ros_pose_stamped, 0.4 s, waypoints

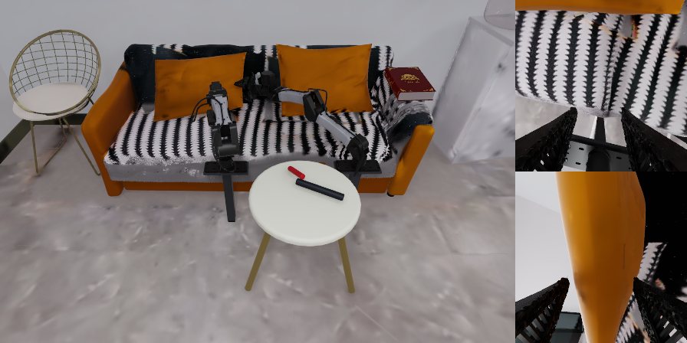R 490 265 528, 32 94 -12, 32 -22 -92, 89. L 164 344 528, 48 10 -87, 21 -98 0, 62. Camera -1172 142 1459, 73 1 -68, 0 -100 -1
right_pose: {position: {x: 0.4901, y: 0.2648, z: 0.5283}, orientation: {x: -0.747, y: -0.024, z: -0.231, w: 0.623}}
right_gripper: {position: 0.0890}
left_pose: {position: {x: 0.1635, y: 0.3439, z: 0.5284}, orientation: {x: -0.962, y: -0.102, z: -0.251, w: 0.024}}
left_gripper: {position: 0.0622}

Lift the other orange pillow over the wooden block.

right_pose: {position: {x: 0.4905, y: 0.2647, z: 0.5280}, orientation: {x: -0.747, y: -0.022, z: -0.231, w: 0.622}}
right_gripper: {position: 0.0855}
left_pose: {position: {x: 0.1633, y: 0.3438, z: 0.5282}, orientation: {x: -0.962, y: -0.102, z: -0.251, w: 0.024}}
left_gripper: {position: 0.0621}
